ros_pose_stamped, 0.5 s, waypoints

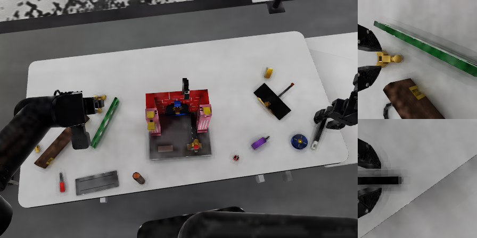R 361 -537 37, 9 -6 -99, -62 -78 -1, 32. L 585 291 64, 48 -6 -88, 12 99 0, 24. Camera 141 58 925, 35 -7 -93, -19 -98 0
right_pose: {position: {x: 0.3609, y: -0.5369, z: 0.0367}, orientation: {x: 0.943, y: -0.329, z: 0.050, w: 0.012}}
right_gripper: {position: 0.0319}
left_pose: {position: {x: 0.5848, y: 0.2914, z: 0.0641}, orientation: {x: 0.056, y: 0.967, z: -0.016, w: 0.248}}
left_gripper: {position: 0.0242}

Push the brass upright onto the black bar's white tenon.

right_pose: {position: {x: 0.3588, y: -0.5397, z: 0.0219}, orientation: {x: 0.944, y: -0.326, z: 0.047, w: 0.017}}
right_gripper: {position: 0.0322}
